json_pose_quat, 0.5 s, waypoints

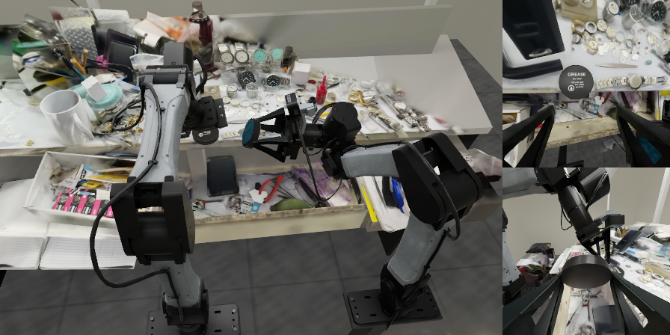R 324 54 270, 5 99 11, 100 -5 -2, 68. L 373 178 252, 44 -21 -87, 1 -97 24, 87. Camera -221 122 812, 63 -6 -77, -9 -100 0
{"right": {"position": [0.324, 0.054, 0.270], "rotation": [0.518, -0.487, -0.456, -0.535], "gripper": 0.068}, "left": {"position": [0.373, 0.178, 0.252], "rotation": [0.115, 0.967, 0.034, 0.226], "gripper": 0.087}}

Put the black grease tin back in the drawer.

{"right": {"gripper": 0.027}, "left": {"position": [0.344, 0.146, 0.273], "rotation": [0.323, 0.911, -0.078, 0.246], "gripper": 0.088}}
